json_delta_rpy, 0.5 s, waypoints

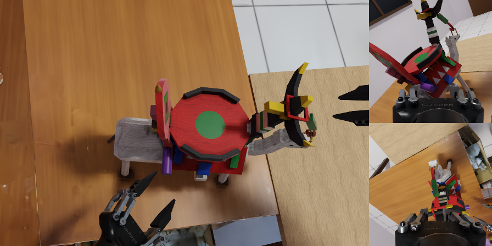R 506 -106 351, 27 50 -82, -90 43 -4, 30. L 424 144 201, 72 -61 -34, -69 -53 -50, 58. Camera 294 213 872, 34 -16 -93, -6 -99 14

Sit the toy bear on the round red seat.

{"right": {"position": {"x": -25.6, "y": 24.2, "z": 23.7}, "rotation": {"roll": 15.9, "pitch": 2.3, "yaw": -32.0}}, "left": {"position": {"x": 66.3, "y": 114.7, "z": -14.9}, "rotation": {"roll": -1.7, "pitch": 5.8, "yaw": 10.5}, "grip": 0.57}}
